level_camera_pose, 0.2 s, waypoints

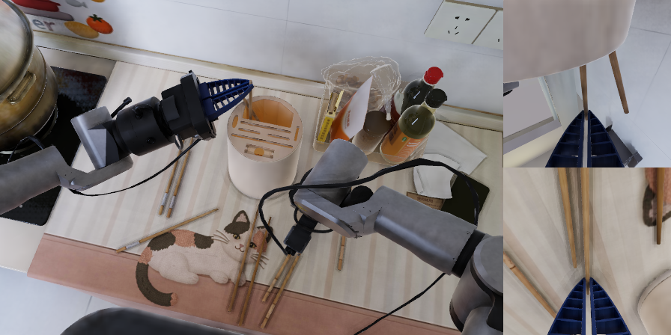R 139 862 244, 5 100 8, -85 0 53, 5. L -12 576 388, 92 -25 29, -30 1 95, 4. Camera 875, 0 93 38, 100 0 0
R535716311505600508415500553005 L497644347592475529470501595004

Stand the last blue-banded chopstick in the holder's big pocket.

R535708311505599509414499552000 L496645347592475529470501595017
